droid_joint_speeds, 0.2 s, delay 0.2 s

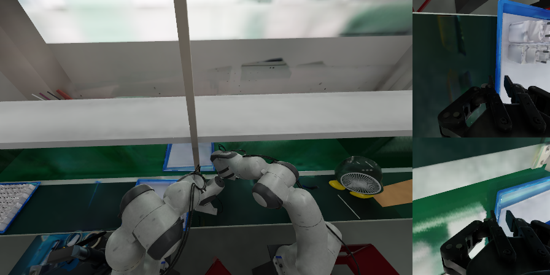R joints 42 40 -6 -105 94 176 -47, 617 -26 51, 45 37 -81, 3 90 43, 24. L joints -89 16 42 -142 10 132 -52, 307 159 61, -2 48 -88, 7 88 48, 25. Camera -100 75 1142, 69 -2 -72, -3 -100 -1

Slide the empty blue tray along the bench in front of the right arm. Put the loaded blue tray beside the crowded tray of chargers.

[0.00, 0.14, 0.01, 0.14, -0.05, 0.01, 0.06, 0.71, 0.04, 0.07, -0.02, -0.06, -0.03, 0.13, 0.03, 0.72]
